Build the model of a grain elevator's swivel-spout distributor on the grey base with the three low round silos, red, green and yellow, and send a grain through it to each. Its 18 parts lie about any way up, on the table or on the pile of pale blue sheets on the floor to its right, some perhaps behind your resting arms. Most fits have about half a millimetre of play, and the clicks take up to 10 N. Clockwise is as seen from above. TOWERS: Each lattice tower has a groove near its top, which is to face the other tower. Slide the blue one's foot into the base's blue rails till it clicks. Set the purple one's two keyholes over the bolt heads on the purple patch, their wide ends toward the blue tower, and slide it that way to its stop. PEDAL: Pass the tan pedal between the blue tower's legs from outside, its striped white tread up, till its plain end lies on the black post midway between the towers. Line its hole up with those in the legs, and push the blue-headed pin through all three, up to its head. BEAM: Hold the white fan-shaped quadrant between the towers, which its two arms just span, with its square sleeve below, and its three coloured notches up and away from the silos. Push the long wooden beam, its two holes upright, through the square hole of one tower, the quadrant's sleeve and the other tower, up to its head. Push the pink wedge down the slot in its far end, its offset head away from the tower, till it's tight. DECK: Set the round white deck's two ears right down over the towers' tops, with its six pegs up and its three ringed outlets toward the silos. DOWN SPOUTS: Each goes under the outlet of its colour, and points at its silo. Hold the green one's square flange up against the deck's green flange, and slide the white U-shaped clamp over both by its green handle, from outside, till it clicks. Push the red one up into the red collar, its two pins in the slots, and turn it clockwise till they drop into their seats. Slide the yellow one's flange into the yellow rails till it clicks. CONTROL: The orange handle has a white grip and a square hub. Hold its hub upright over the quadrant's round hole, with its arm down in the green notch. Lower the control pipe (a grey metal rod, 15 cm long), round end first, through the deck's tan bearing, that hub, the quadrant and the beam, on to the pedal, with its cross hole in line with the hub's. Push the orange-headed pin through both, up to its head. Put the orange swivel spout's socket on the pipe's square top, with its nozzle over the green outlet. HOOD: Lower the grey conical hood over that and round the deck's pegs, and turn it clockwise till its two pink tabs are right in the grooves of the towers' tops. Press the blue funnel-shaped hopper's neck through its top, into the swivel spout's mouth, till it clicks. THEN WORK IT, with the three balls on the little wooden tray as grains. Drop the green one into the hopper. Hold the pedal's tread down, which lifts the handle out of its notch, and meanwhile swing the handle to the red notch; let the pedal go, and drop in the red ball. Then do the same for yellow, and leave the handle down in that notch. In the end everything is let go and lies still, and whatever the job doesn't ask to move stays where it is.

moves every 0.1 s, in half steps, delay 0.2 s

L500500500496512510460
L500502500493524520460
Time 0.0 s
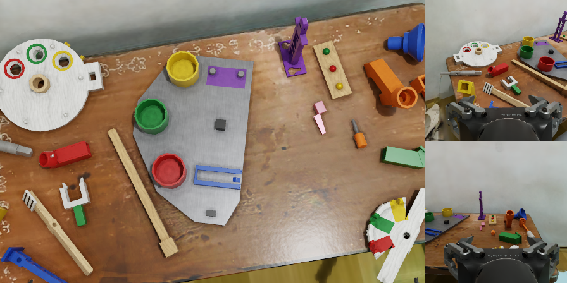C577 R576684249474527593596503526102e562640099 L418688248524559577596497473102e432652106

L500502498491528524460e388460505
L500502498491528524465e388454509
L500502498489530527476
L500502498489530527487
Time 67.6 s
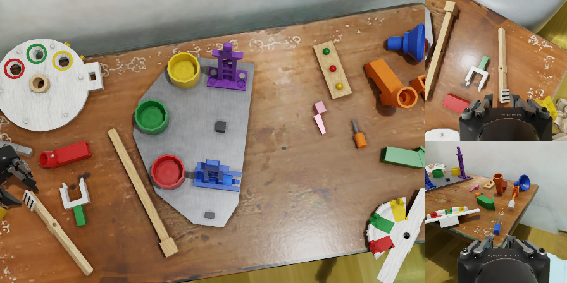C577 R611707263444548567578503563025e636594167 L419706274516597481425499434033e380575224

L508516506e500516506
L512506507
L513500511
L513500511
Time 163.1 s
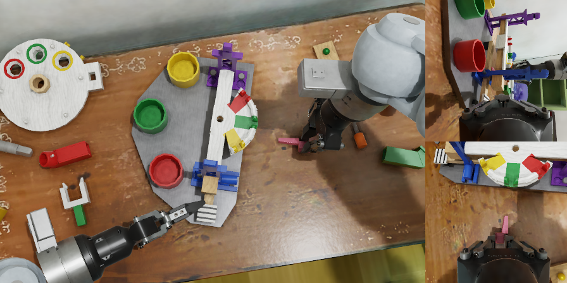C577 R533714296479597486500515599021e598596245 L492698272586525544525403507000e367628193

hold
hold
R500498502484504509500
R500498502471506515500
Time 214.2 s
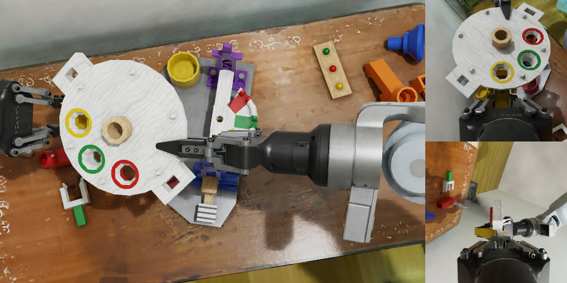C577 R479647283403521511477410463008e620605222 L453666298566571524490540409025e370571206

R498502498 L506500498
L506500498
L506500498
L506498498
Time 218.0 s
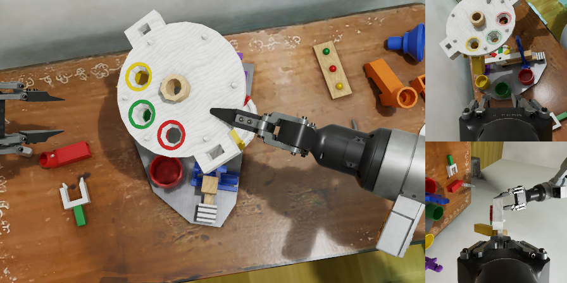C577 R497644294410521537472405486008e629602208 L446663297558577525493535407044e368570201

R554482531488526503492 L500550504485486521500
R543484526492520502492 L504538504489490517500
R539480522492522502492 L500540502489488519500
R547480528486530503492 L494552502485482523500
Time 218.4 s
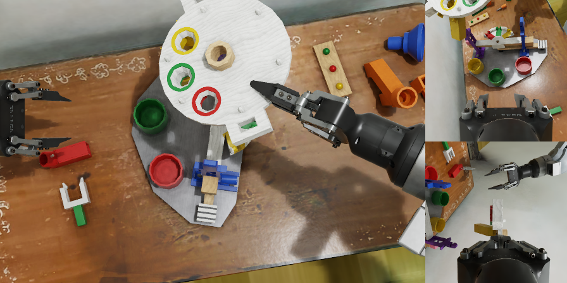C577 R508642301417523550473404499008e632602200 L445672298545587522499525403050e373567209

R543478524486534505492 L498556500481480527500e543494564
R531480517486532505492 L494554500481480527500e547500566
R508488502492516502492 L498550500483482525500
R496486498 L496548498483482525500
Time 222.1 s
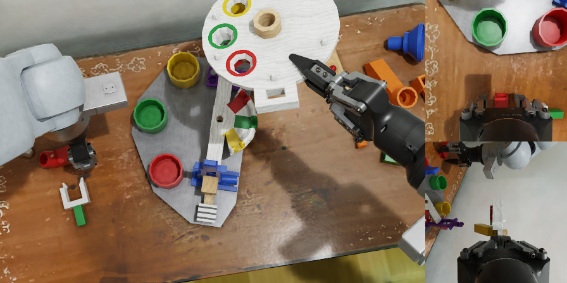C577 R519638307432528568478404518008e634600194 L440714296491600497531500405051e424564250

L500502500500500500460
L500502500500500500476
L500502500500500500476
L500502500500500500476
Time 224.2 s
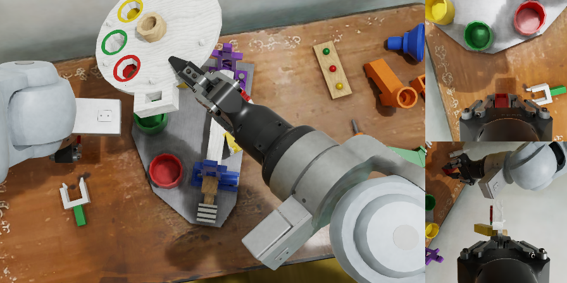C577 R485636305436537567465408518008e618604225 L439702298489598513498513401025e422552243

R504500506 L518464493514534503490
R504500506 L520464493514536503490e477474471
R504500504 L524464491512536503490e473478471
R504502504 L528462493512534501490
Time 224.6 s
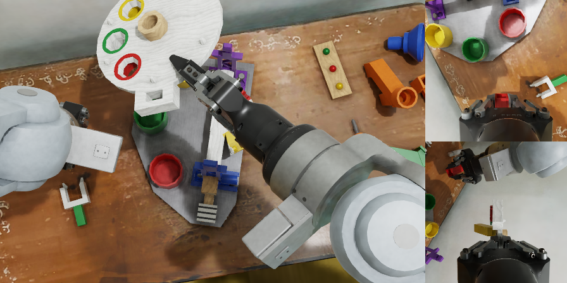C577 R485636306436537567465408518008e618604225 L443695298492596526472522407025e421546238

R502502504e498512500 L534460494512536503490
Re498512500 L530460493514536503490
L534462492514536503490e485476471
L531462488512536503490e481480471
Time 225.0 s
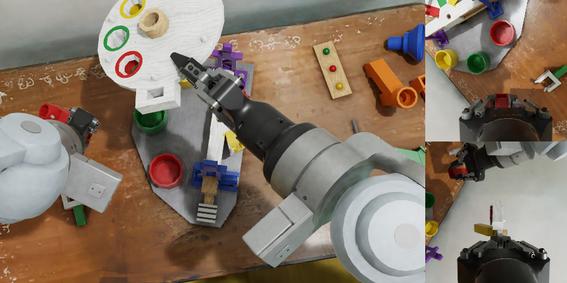C577 R485636306437537568465408518008e618605225 L448688297498593536449530420025e418541233

L540460490512536503490
L542460492514536503490
L540462490514536503490
L540464490512534503490e489482475
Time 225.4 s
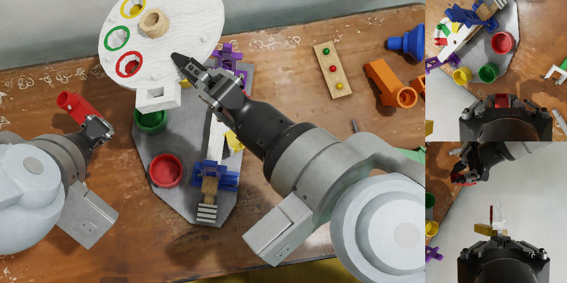C577 R485636306437537568465408518008e618606225 L456680296506589545429535439025e417536228

L542462492514534503490e487486477
L548462492514536503490
L550464490514536503490
L544466492512534503490
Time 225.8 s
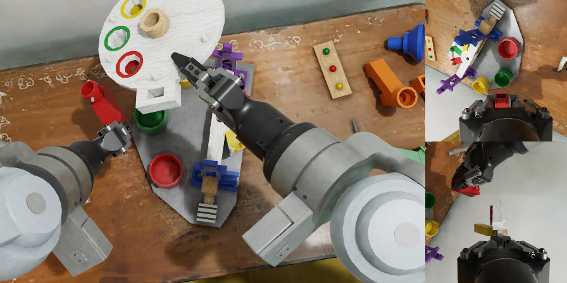C577 R485636306437537568465408518008e618606225 L464674295516585550415538463025e416533224

Re498512498 L526480493508520502490e487496487
Re498514498 L522482497508516502490e484500491
L528482497508520502490
L530482497508520502490
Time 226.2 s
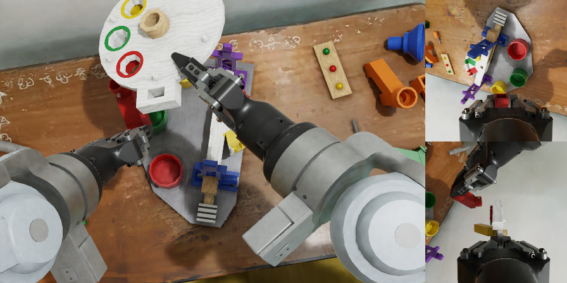C577 R485636306437537568465408518008e618607225 L472668293525581552409539484025e417530221

L520484499506514502490
L514486497504512502490
L512484499504510502490e488500491
L508486502504508502490e484502491
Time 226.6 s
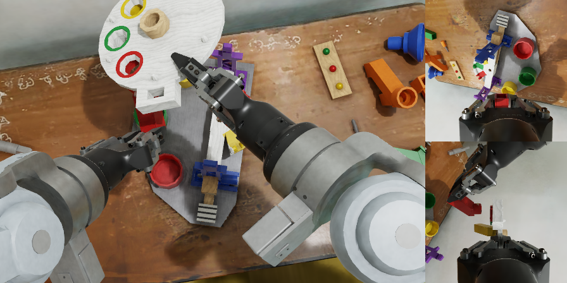C577 R485636306437537568465408518008e618608225 L477666292531579552408538497025e417530220

L508486502504506500490
L508486502504506500490
L510486500504506500490
L508486500504506500490
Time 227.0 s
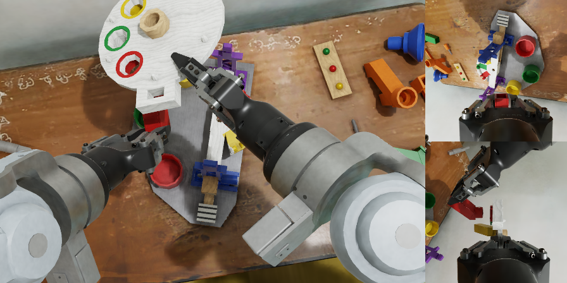C577 R485636306437537568465408518008e618608225 L478664293533579552407537502025e415530219

L504490500
L500494502
hold
L500496502
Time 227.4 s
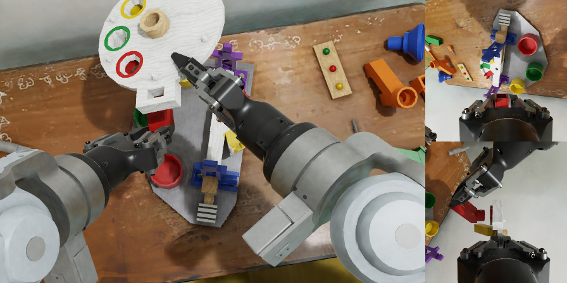C577 R485636306437537568465408518008e618608225 L479662292535578552407537506025e415529218

L500496502
L500496502
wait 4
L498496500498496502490
L496492498498490504490
L500488498500490504490
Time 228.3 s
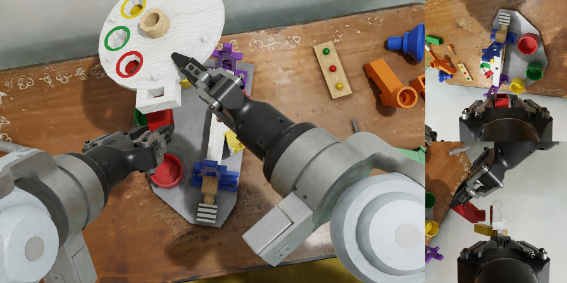C577 R485636306437537568465408518008e618608225 L479662293534578553407537505025e415529217

L500490498500490502490
L500494498500494502490
hold
Le492504500
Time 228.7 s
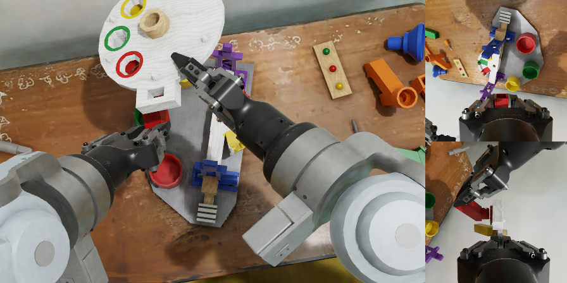C577 R485636306437537568465408518008e618608225 L478660293529579555406535498025e416527216

Le490506502
hold
hold
hold
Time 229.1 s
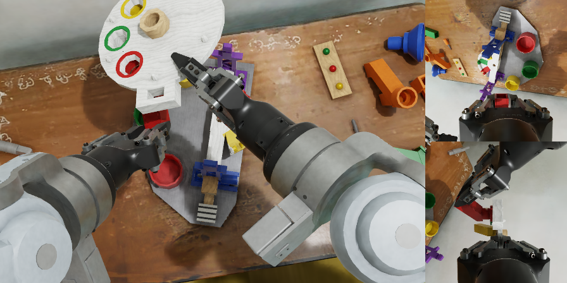C577 R485636306437537568465408518008e618608225 L478660293528579555406535498025e415527216

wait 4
L500500500500502498490
hold
L496498500
L496496500
L496492502
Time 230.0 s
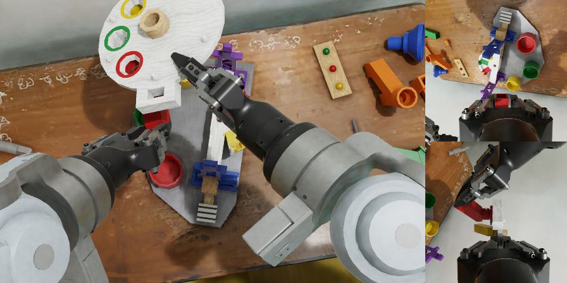C577 R485636306437537568465408518008e618608225 L479660292529579555407536499025e415528216

L496492502
L496492504
L496492504
L496492504
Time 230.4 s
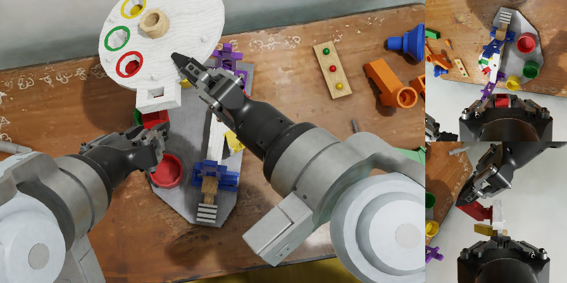C577 R485636306437537568465408518008e618608225 L478659292530579554407536499025e414527215

L494490504
L496494504
L498496502
hold
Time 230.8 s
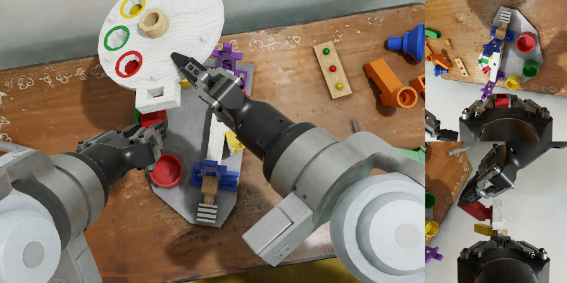C577 R485636306436537568465408518008e618608225 L478658293530579554407536499025e414527214

hold
L498496502
L496492504
L496490504
R502502500 L496490504
L496494504
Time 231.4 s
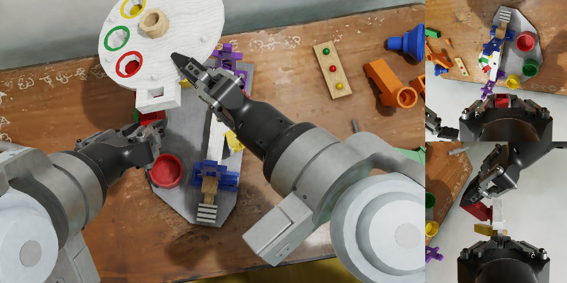C577 R485636306437537568465408518008e618608225 L477657293529579554407536499025e414527213

L498496504
hold
hold
L498500500500504498490
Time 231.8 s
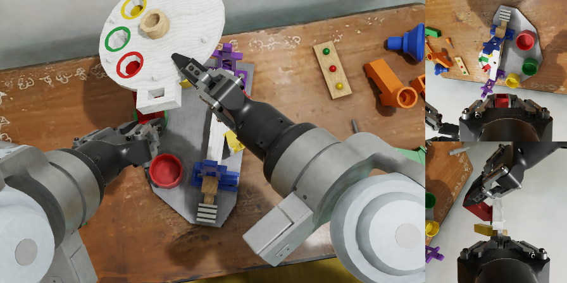C577 R485636306437537568465408518008e618608224 L477656293529579554407536499025e413526212

L498502498502506498490
L496504500504508496490
L496504500504512496490
L492504500504514496490
L492504500506516496490
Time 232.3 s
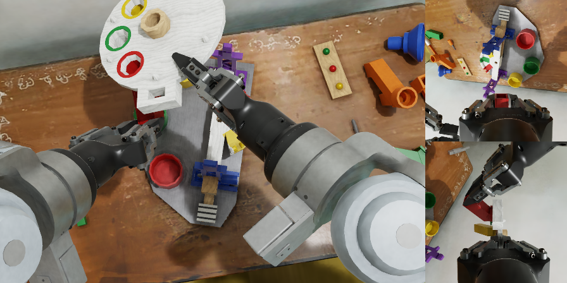C577 R485636306437537568465408518008e618608224 L477656293534577554407537505025e411527212

L492506500508518496490
L490506500508520496490
L490506502506522496490
L490506502506522496490
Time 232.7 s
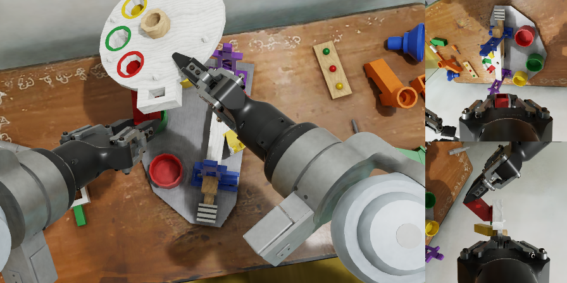C577 R485636306437537568465408518008e618608224 L476656293543573553410539519025e406529211

L490506502508520494490e468524504
L490506504508520494490e466526506
L492506504508520494490
L490506504508520496490
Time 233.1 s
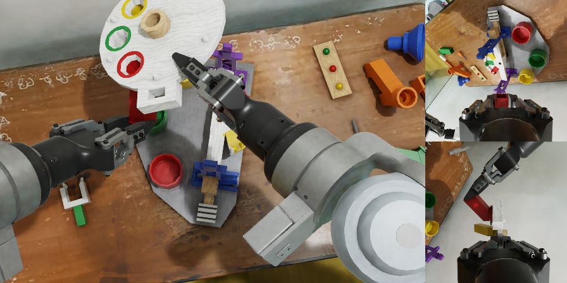C577 R485636306437537568465408518008e618608224 L474657293554569549416540536025e401533212

L492506504508518496490
L492504504506518496490
L492504504506516496490
L492504506506514498490e476526505
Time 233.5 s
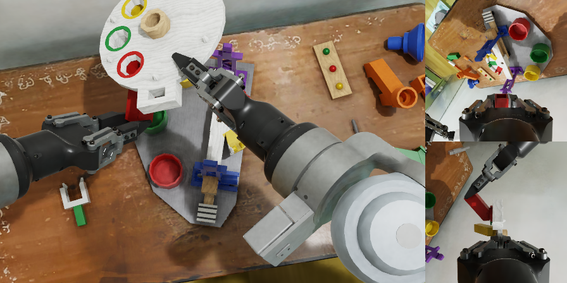C577 R485636306437537568465408518008e618608224 L473658294563564544423540550025e397537214

L496506504502508498490e478522501
L500506502
L500506500498496500490
L502508498498494502490
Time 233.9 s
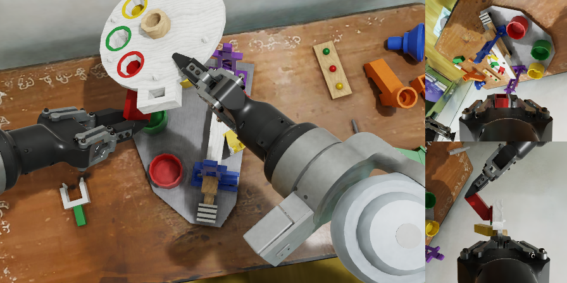C577 R486637306437538568465408518008e618608224 L472658295567562541429540557025e394541215

L500506498
hold
hold
hold
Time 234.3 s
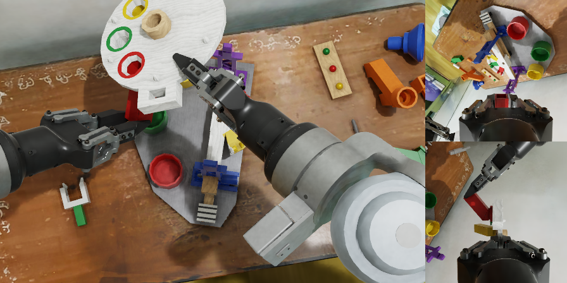C577 R486637306437538568465408519008e618608224 L473659295566562542427540555025e394541215

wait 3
L498502500500500500514
L498502500500500500513
L498502500500500500511
R502504500
R502506500
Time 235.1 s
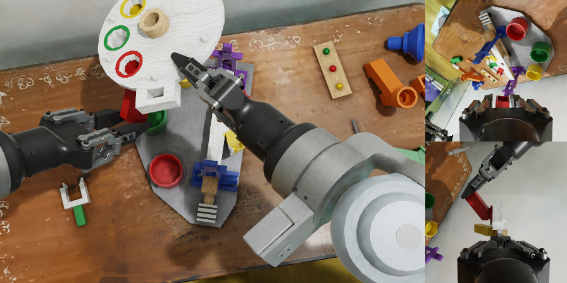C577 R485636306436537568466408518008e618608224 L472659294566562542427540555035e394541215

R502504500
R502504500
R502504500
R502504500
R502506502
R502504500
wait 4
R516526489504506508492 L488488491
R529548479511510516492 L475474483
R528568467507508514492 L469472481
R528572463505506514492 L475480485496496504500
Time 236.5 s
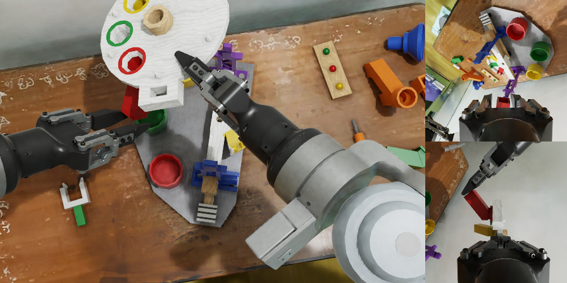C577 R487637306437531571470406514008e620610222 L471658294566562542427540555036e393540213

R532564464507508518492e517556441 L477490487490492506500e484492463
R534568466505508516492e513554443 L482492491490490506500e484496467
R530570467505508516492 L488498497490488508531
R531570472507510516492 L488508497487486513531
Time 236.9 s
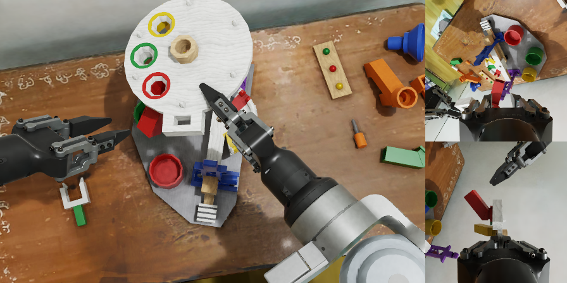C577 R493648300438519576481402509008e623618212 L466655291563566542424540551036e391537206

R529576475505510514492 L490512494485486513522
R521578479505508514492e490560462 L484516495484486511506e508494500
R515582481507508516492e482572463 L480522495485486513500e504498504
R515580485505508514492 L482522497486486511500
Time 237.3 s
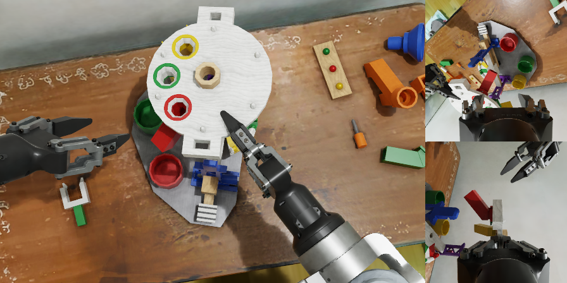C577 R499658295441506581493400502008e624627205 L462657290553574541416539539066e394534205

R510552492500504506492 L476532493483484513500
R502520498 L463544490479478517500
Re497514486 L459552488477478519500
Re497514484 L459556486477478519500
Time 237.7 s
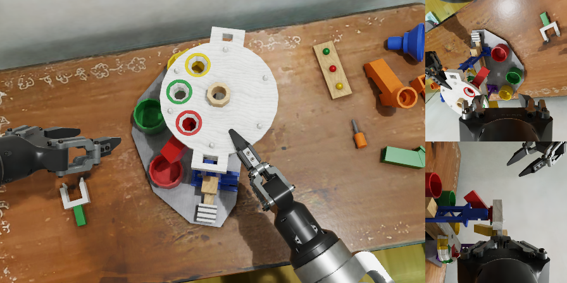C577 R501670293444500583500400500008e621636200 L457662289541583537409535523066e397533207

L457558484479478517500e522508539
L459560480479480517500e518514541
L475540485484488511500
L477540485484488511500
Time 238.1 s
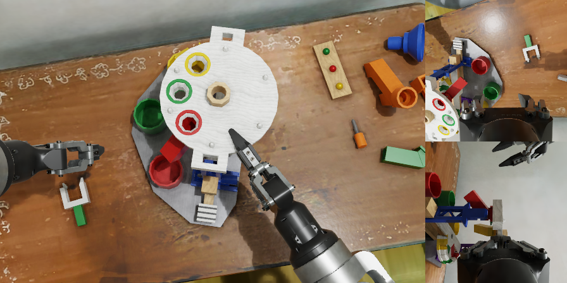C577 R501670293444499583500400499008e621638198 L449674286525593529403525503066e404533214

Re497512484 L469552479483482513500
Re497514482 L475544481486488511500
L477542481486488511500
L477546479485484513500
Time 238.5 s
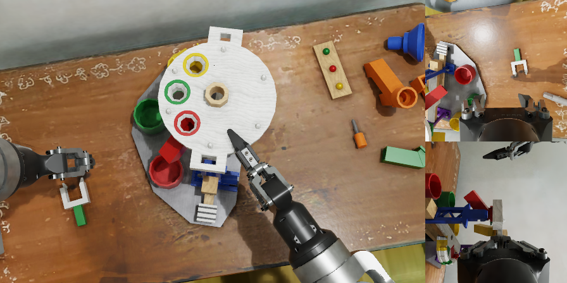C577 R501670293444499583500400499008e621639197 L443683283515597520402517490066e408535222

L479546475485486513500
L489526486492494506500e503516520
Re497510486 L492520490494496504500e497516514
Re497512484 L491522488492492506500
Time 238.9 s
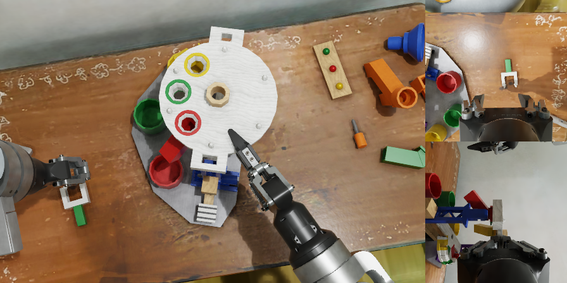C577 R501670293444499583500400499008e621640196 L439691279506599512402509480066e413538228

L493524486492492506500
L495518488494496504500
L494514490494496504500
L496512492496496504500
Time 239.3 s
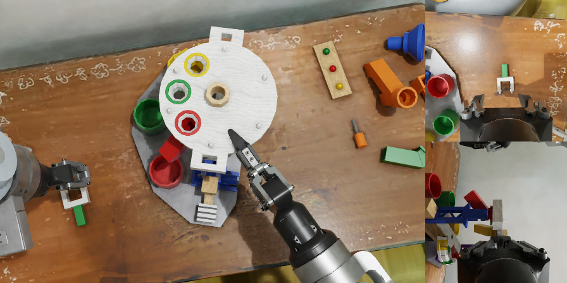C577 R501670293444499583500400499008e620641194 L438695277503600508403504475066e414541231

Re497510486 L498510492496498502500
Re497512482 L496510492496498502500
L496510492496496504500
L496510492496496504500
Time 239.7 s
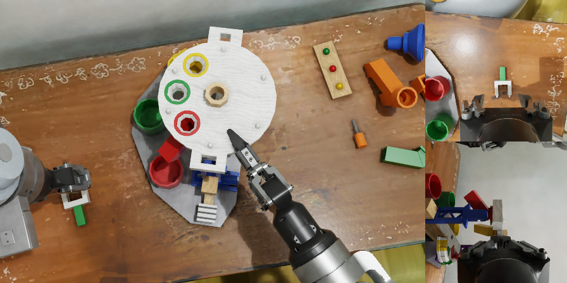C577 R501670293444499583500400499008e620642193 L437697275501600505404502473066e415542233

L498506496e492508502
Le490506498
hold
hold
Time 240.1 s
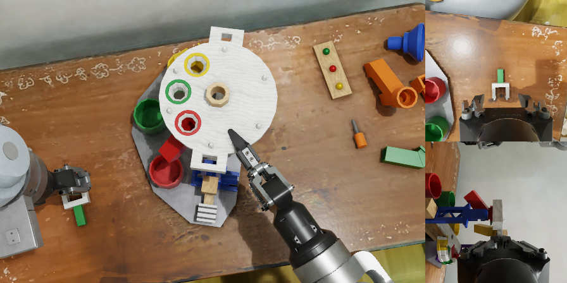C577 R501670293444499583500400499008e620643192 L437699274499600503404500471066e415544235

hold
R500506500 L498526502
R502510502498502500492 L498548502
R502510502 L498546498
R502506500 L500538500
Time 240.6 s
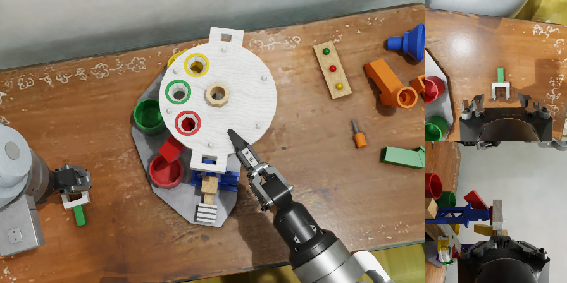C577 R501670293444500583500400500008e620643192 L436702275498600504404500471066e415546236

R502506500e495512484 L500532504502498500500
R500506500e495514482 L502530500
R502506500 L502520498e490520508
R502504500 L502516500e490518506
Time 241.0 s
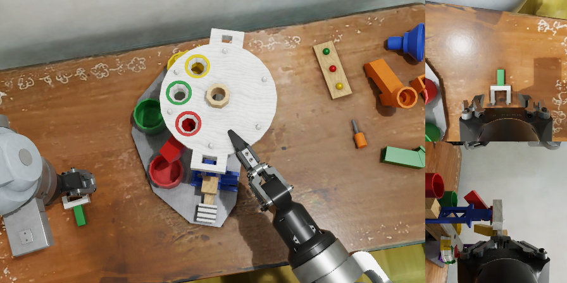C577 R501672293445500583500400500008e619644191 L436710275498600504405500470066e415552240

R502502500 L500514502
R500502500 L500514500
R500502500e495510486 L500514500
Re495512484 L500510500
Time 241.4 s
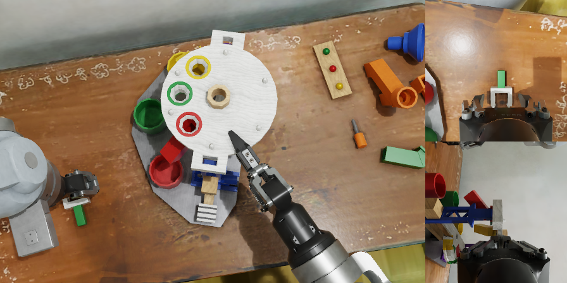C577 R501673293445500583500400501008e619646189 L436713275498600504405500470066e414555242

R502506502 L500504500
R502508500
R502508500 L502500500500500500460
R502508500 L502500500500500500460
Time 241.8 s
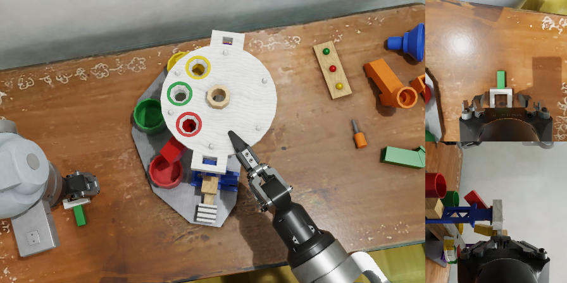C577 R501673293445500583500400500008e618647188 L436714275498600504405500470066e414556243

R500506500 L502500500500500500460
Re496508490 L500500500500500500460
Re498506490 L500500500500500500460
L500500500500500500460
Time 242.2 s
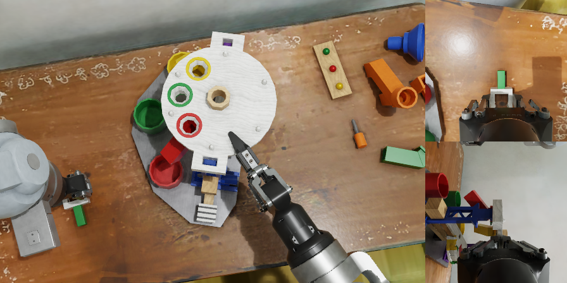C577 R501674293445500583500400500008e618648187 L436714275498600504405500470041e414556243

hold
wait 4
R500504500 L502472498500496500490
R500510500 L504444498500490500490
R500514500 L508430494500476500490
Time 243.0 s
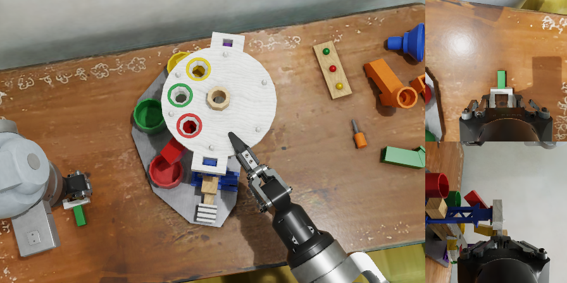C577 R501674293445500583500400500008e617648186 L436714275498600504405500470041e414555242

R502516500 L514434489500466500490
R502518500 L521438483500464500490
R502518498e491514486 L527442481500464500490e480470463
R500516498e491514484 L531448476500464500490e478476467
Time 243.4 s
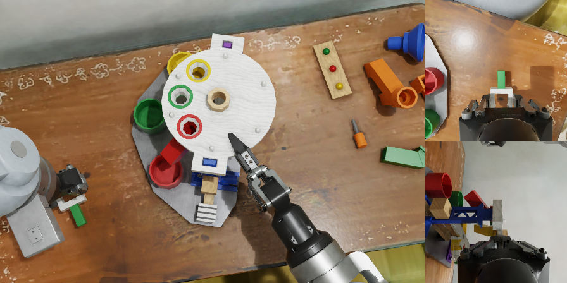C577 R501677293445500583501400500008e616649186 L438701274497600503412499452041e413547236

R502516500 L537452472500464498490
R502512500 L539462470500464500490
R502508500 L539470468500462500490
R502508500 L540480466500464500490
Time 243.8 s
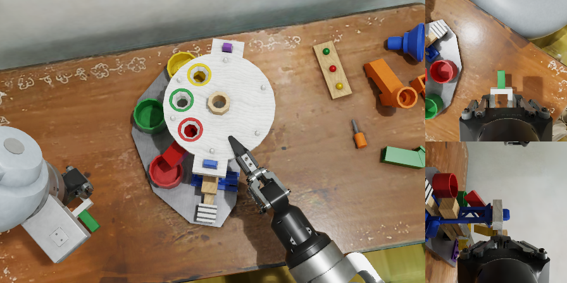C577 R501680293445500583500400501008e615651184 L444692269496600502429499429041e411542230

R502510500498500498492 L540488466500464500490
R500508498 L541502468500464500490e488516509
R502508498e495508488 L539512468500464498490e487524517
R502508498e495508486 L538530466498464496490
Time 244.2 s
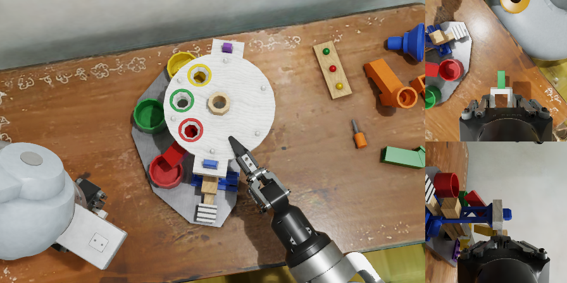C577 R501680293445500583501400500008e615652184 L451688263495600502452499412041e411541229

R502508498 L533540470498464500490
R502508498 L527556473498466500490
R502508498 L523562477498470498490e528542545
R502508498 L515550483498478498490e540520534
